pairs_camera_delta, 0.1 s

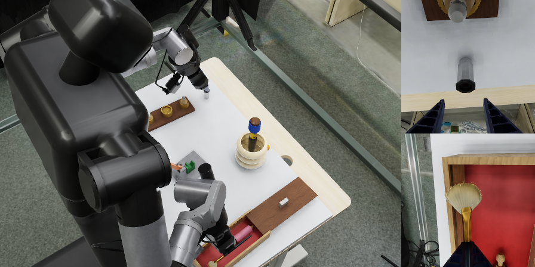R 69 349 1338, 19 76 62, -58 -43 70, 6. L 13 -174 1685, 30 40 87, -48 -73 50, 42. Camera 1369, 0 -56 -83

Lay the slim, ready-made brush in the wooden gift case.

R: position x=+0 y=+14 z=+18 rotation rx=+0.5 ry=+0.6 rz=-1.0 grip=-6 | L: position x=+0 y=+0 z=+0 rotation rx=+0.0 ry=+0.0 rz=+0.0 grip=+1
